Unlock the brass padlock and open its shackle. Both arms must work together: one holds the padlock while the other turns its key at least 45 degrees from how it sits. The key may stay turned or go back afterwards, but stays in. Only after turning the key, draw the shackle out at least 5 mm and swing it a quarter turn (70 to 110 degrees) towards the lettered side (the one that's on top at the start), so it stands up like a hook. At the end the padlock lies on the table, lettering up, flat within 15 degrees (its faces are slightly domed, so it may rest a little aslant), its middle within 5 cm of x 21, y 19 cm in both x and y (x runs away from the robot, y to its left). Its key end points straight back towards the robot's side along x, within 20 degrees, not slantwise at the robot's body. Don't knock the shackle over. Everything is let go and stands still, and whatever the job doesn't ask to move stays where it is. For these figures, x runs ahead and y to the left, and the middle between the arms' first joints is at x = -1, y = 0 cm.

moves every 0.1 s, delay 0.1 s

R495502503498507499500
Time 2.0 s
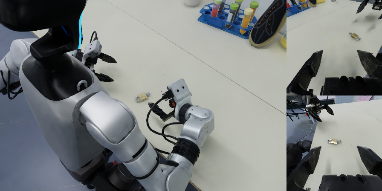C553 R512653364442538572579506561083e512633291 L475656394590544496495501400083e398632365

R491505506495513498500
R484507510492521496488
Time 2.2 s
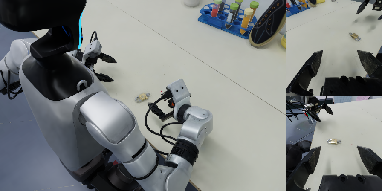C553 R510654364447540575583508555083e511634290 L475656394590544496495501400083e398632365

R481507514491527494488
R477509514489530494485
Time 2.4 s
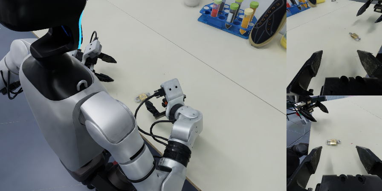C553 R507656367461546580591508540072e507636288 L475656394590544496495501400083e398632365

R478509513488530493491
R479511510488528494489
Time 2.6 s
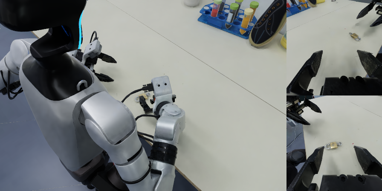C553 R504656370478551583597507522064e502639290 L475656394590544496495501400083e398632365

R481512507488526494493
R485510504490519495493
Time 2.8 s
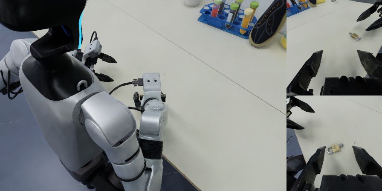C553 R501658372494557582600505504058e497643295 L475656394590544496495501400083e398632365

R488508501492513495500
R493506499495506496500
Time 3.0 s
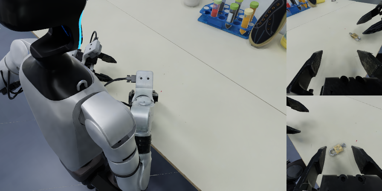C553 R499660372503561579600502494055e493645299 L475656394590544496495501400083e398632365

R493502500498502499500
R496502499
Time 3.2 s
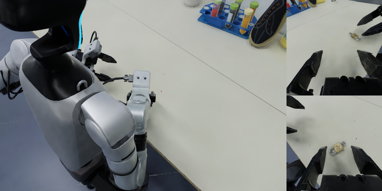C553 R499660372506562578600500492055e492646301 L475656394590544496495501400083e398632365

R496500500
R496500500
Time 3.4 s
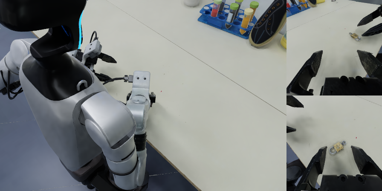C553 R499660372506563578600501492055e491646301 L475656394590544496495501400083e398632365

R496500500
R496499500
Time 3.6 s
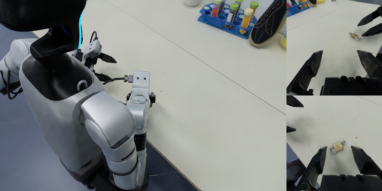C553 R499661372506563577600501492055e491646301 L475656394590544496495501400083e398632365

R497499501
hold
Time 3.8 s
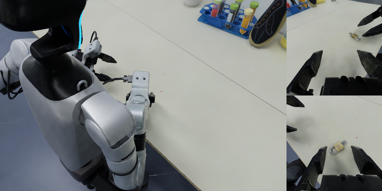C553 R498660372505562578600501493055e491646301 L475656394590544496495501400083e398632365

hold
hold
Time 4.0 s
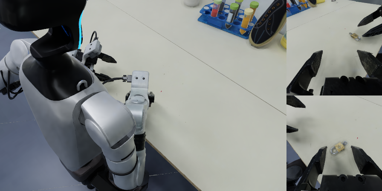C553 R498660372505562578600501493055e491646301 L475656394590544496495501400083e398632365

hold
R500508502
R500515504
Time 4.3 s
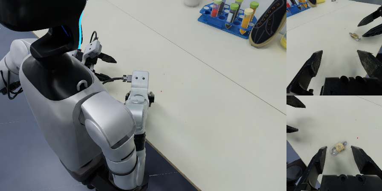C553 R498661372505563578600501492055e491646300 L475656394590544496495501400083e398632365

R501518505
R501518505501499499500
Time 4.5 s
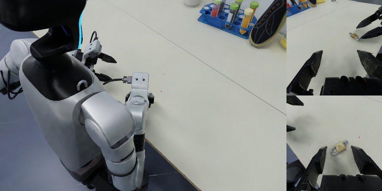C553 R497664373505563578600501492055e491645299 L475656394590544496495501400083e398632365

R501515504
R500511503
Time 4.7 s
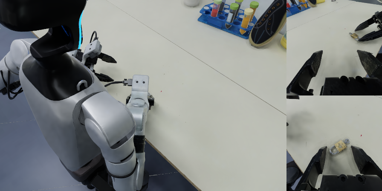C553 R498667374505563578600500493055e491645297 L475656394590544496495501400083e398632365

R505506500
R511502499
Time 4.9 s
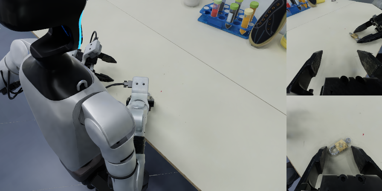C553 R498669374505562578600501493055e491645296 L475656394590544496495501400083e398632365

R515500498
R517500497
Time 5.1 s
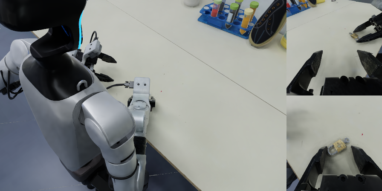C553 R500669374505562578600500493055e492645296 L475656394590544496495501400083e398632365

R517500497500500500495
R517500496499500500495
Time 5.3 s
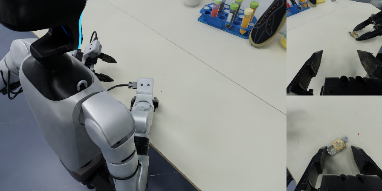C553 R503669373505562578600500493053e493644296 L475656394590544496495501400083e398632365

R516500496499500500492
R514500496500501500494
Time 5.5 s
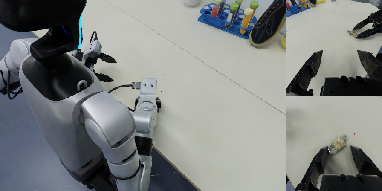C553 R505669373505562578600500494048e495644295 L475656394590544496495501400083e398632365

R513500497
R509500498
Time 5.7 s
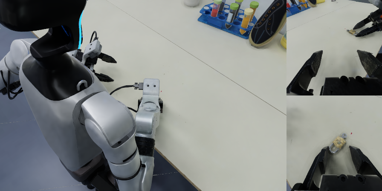C553 R507669372505562578600500493046e495643295 L475656394590544496495501400083e398632365

R509500498500500500495
R510500497500500500495
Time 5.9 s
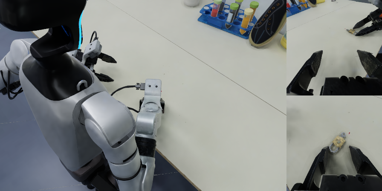C553 R507669372505562578600501493044e496643294 L475656394590544496495501400083e398632365

R511500497
R511500497
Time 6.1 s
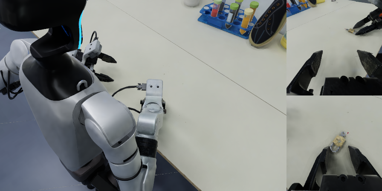C553 R509669372505562579600501493042e496643294 L475656394590544496495501400083e398632365

R508500498
R506500499
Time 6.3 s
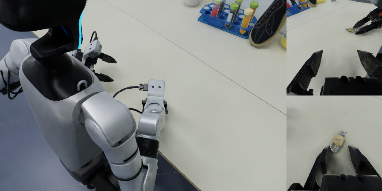C553 R510669372505562579600501493041e497643294 L475656394590544496495501400083e398632365

R504500499
R504500499
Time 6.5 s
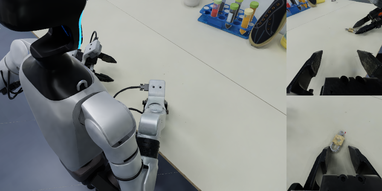C553 R510669372505562579600501493041e497643294 L475656394590544496495501400083e398632365

R503500499
R503500499
R503500499
R502500499
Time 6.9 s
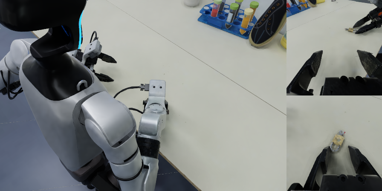C553 R511669371505562579600501493041e497643294 L475656394590544496495501400083e398632365

hold
hold
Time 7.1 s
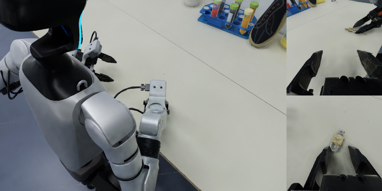C553 R511669371505562578600501493041e497643294 L475656394590544496495501400083e398632365

hold
R505500499
R509500499
R510500499
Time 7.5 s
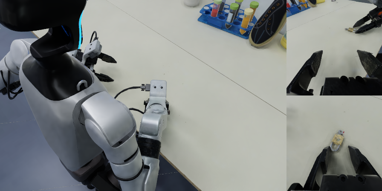C553 R512669371505562578600501493041e498642294 L475656394590544496495501400083e398632365

R507500499
R506500499
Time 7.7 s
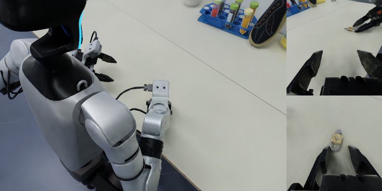C553 R513669371505562578600501493041e499642293 L475656394590544496495501400083e398632365

R507500499
R509500499
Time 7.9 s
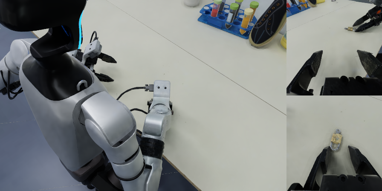C553 R514669371505562578600501493041e499642293 L475656394590544496495501400083e398632365

R509500499
R506500499
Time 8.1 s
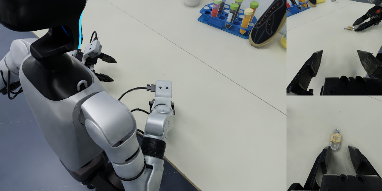C553 R516669371505562578600501493041e500642293 L475656394590544496495501400083e398632365

R503500500
hold
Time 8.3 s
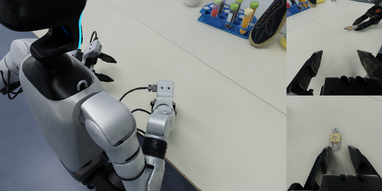C553 R516669371505562578600501493041e500641293 L475656394590544496495501400083e398632365

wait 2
R496499502502506500500
R493499504503510500500
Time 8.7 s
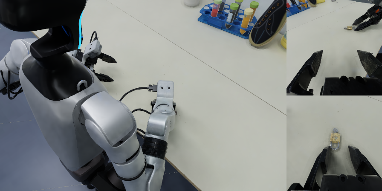C553 R516669371506561579600501492041e499642294 L475656394590544496495501400083e398632365

R493499504502509499500
R495499505501504499500
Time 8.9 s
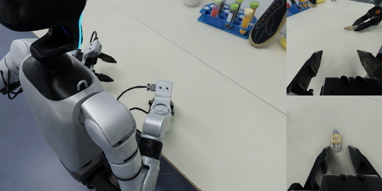C553 R515669372511560579599502485041e496643294 L475656394590544496495501400083e398632365

R497499507
R498499508501500500495
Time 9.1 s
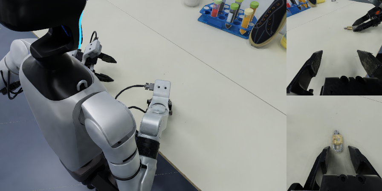C553 R515669372513560579599501483041e496644295 L475656394590544496495501400083e398632365

R499500509501500500495
R498500509501499500495
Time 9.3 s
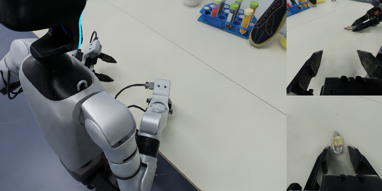C553 R515669373513560579599501483037e496644296 L475656394590544496495501400083e398632365

R498501509
R498501506
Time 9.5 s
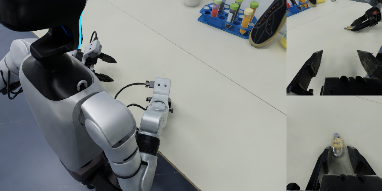C553 R515669375513560579599501484035e496644297 L475656394590544496495501400083e398632365

R498501503
R497501502
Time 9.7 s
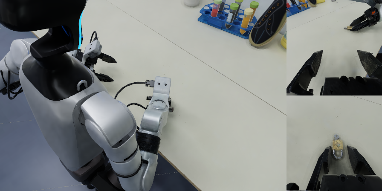C553 R515669375513559580599501484035e496644298 L475656394590544496495501400083e398632365

R497501501
R497501501
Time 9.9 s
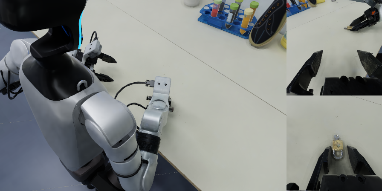C553 R515669376513559580599501484035e496644298 L475656394590544496495501400083e398632365

R497501500
R498501500
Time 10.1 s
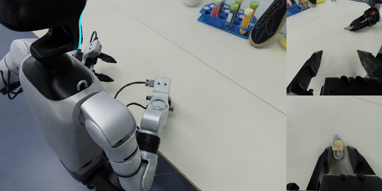C553 R515669376513559580599501484035e496644298 L475656394590544496495501400083e398632365

hold
hold
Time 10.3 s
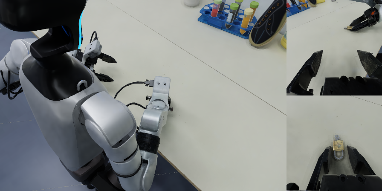C553 R515669376513559580599501484035e496644298 L475656394590544496495501400083e398632365

R499501499499500500466
R500500500499500500466
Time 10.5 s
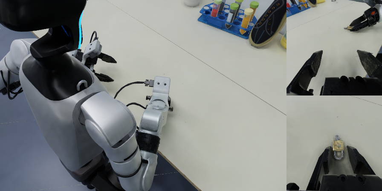C553 R514669376512559580599501484023e496644298 L475656394590544496495501400083e398632365

R500500499499501500478
R500500500500500500478
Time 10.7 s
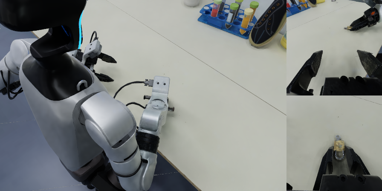C553 R514669376512559579599501484023e496644298 L475656394590544496495501400083e398632365

R500500500500500500478
R500494500500497499490 L501499500497500500500
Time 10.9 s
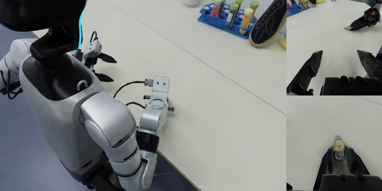C553 R514669376512559579599501484023e496644298 L475656394590544496495501400083e398632366

R500488500500495497490 L503499500493501499500
R499478502500487494490 L506498499484502499500
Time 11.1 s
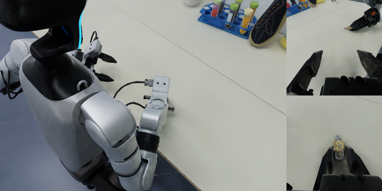C553 R514669375511561578599499486023e498644298 L475656394590543495495499400083e399632367

R497469506502481492490 L508497499478502499500
R494466509502473489490 L510496499469503499492
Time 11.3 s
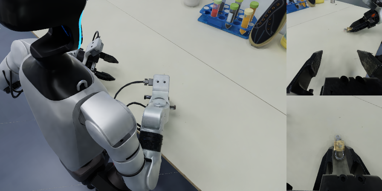C553 R515664376506561579600494496023e503642298 L477655394590541488493488401083e401633369

R490468510502468488490 L512495498463503498492
R489472511502465487490 L513495498460504498473
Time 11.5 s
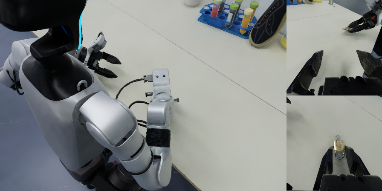C553 R514659377496562579598487515023e510638299 L480653394591536479490468406076e404634374

R488474513504464487490 L513495497459504498477
R489480512506466488490 L513494497458505498477
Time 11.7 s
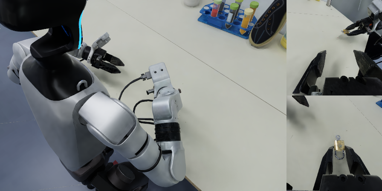C553 R512655378483562577591480536023e516633300 L483652394591528469487448416055e409635378

R491484512508468488490 L513494498458504498488
R492485513509468488490 L513493498458504497484
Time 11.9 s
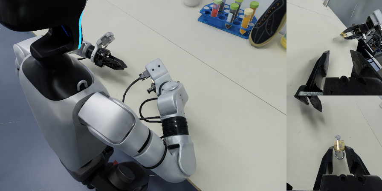C553 R509654380472561574581474553023e520630301 L486651394590518460484429431044e413636382

R493484513510468487490 L513493498458504497489
R495485512510470488490 L515493496465504498488
